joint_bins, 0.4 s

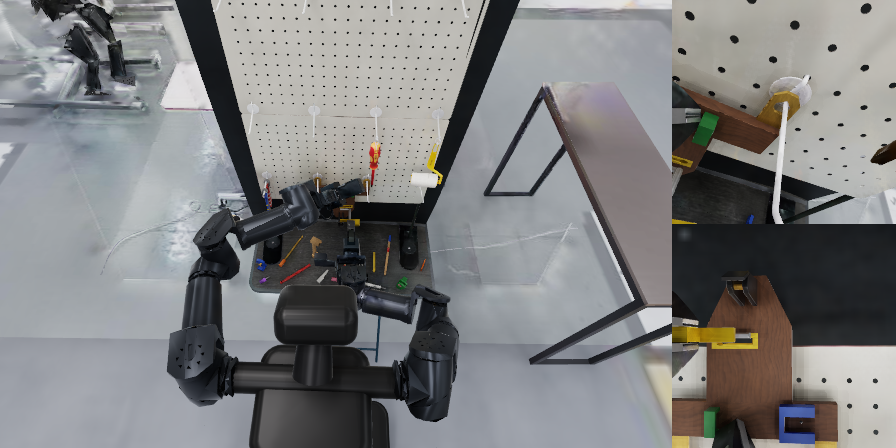R joints -41 -21 82 -90 20 67 -28, 591 -84 253, 100 0 -1, 1 0 100, 12. L joints -79 14 -81 -76 38 49 -7, 659 -60 359, 67 -42 -61, -74 -37 -56, 0. Camera -149 -43 1369, 55 1 -83, 3 -100 1

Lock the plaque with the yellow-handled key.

126 130 128 129 128 130 130 0 128 128 128 128 128 128 128 0
